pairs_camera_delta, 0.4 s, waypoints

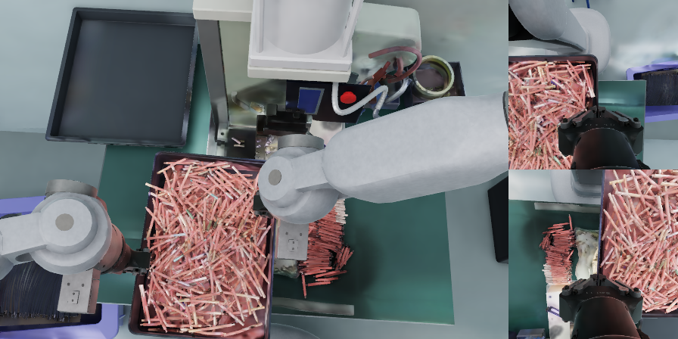R 36 78 897, -8 20 98, -99 -8 -6, 4. L -193 173 858, 10 35 93, -99 -3 12, 4. Camera 1009, 0 -34 -94

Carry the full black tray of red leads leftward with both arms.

R: position x=-161 y=-24 z=+21 rotation rx=-0.8 ry=-8.2 rz=-9.4 grip=-4 | L: position x=-132 y=+11 z=-9 rotation rx=-0.6 ry=-7.2 rz=-9.8 grip=-4
